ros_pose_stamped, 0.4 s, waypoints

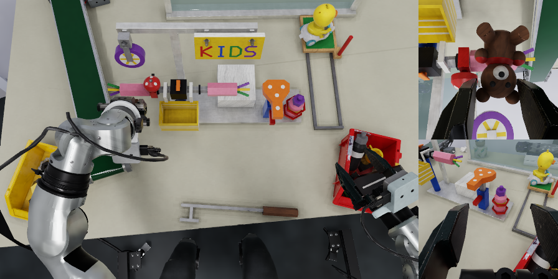R 276 -257 199, 88 44 -16, 44 -90 0, 59. L 394 162 202, 60 5 -80, 0 100 6, 35. Camera 138 14 821, 28 0 -96, -2 -100 0
right_pose: {position: {x: 0.2761, y: -0.2569, z: 0.1992}, orientation: {x: -0.743, y: -0.172, z: -0.630, w: 0.149}}
right_gripper: {position: 0.0594}
left_pose: {position: {x: 0.3944, y: 0.1618, z: 0.2022}, orientation: {x: 0.007, y: 0.948, z: 0.028, w: 0.318}}
left_gripper: {position: 0.0349}

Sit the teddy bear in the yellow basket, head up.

right_pose: {position: {x: 0.2761, y: -0.2568, z: 0.1992}, orientation: {x: -0.742, y: -0.172, z: -0.630, w: 0.149}}
right_gripper: {position: 0.0595}
left_pose: {position: {x: 0.4020, y: 0.0810, z: 0.1929}, orientation: {x: 0.015, y: 0.927, z: -0.008, w: 0.375}}
left_gripper: {position: 0.0236}
